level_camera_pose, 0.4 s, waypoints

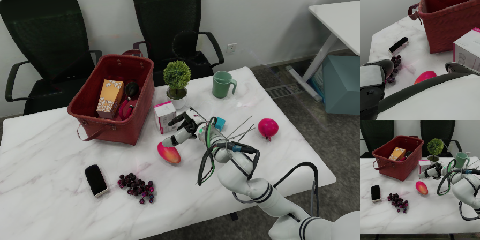R -46 631 402, -90 43 -4, 11 32 94, 95, tips 8 30 157, 5 150 168, -5 87 92, -23 87 84, -42 90 82. Camera 764, -1 81 59, 100 1 0
R488658350410543496511532594095t500500500i500500500m500500500r500500500l500500500

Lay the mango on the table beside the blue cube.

R487665346427567515539522589095
